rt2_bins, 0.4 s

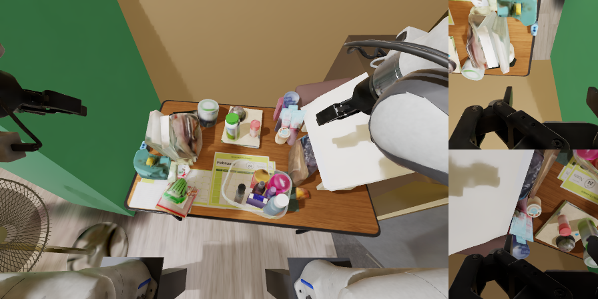R 388 -283 342, 37 4 -93, -30 95 -8, 88. L 351 349 409, 50 -1 -87, 4 100 1, 87. Camera 75 -3 708, 51 1 -86, 0 -100 -1

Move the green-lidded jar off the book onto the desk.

0 146 156 112 122 137 152 0 128 128 128 128 128 128 0
